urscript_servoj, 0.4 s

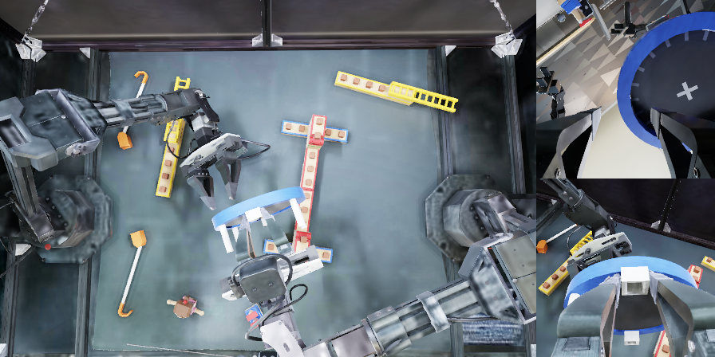R joints 24 20 -16 -68 94 91, 0 18 291, 88 28 -37, 34 -93 10, 23. L joints 39 34 19 -79 106 -3, 37 90 157, -94 -32 11, 33 -76 56, 46. Camera 0 -7 853, 11 1 -99, 0 -100 -1
servoj([0.4206, 0.3521, -0.2849, -1.1897, 1.6448, 1.5938]) # right
rq_move(159) # right
servoj([0.6842, 0.5892, 0.3402, -1.3712, 1.8523, -0.0456]) # left
rq_move(67) # left

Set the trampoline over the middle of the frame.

servoj([0.4206, 0.3526, -0.2964, -1.1943, 1.6501, 1.5915]) # right
rq_move(255) # right
servoj([0.6842, 0.5891, 0.3413, -1.3713, 1.8532, -0.0457]) # left
rq_move(68) # left
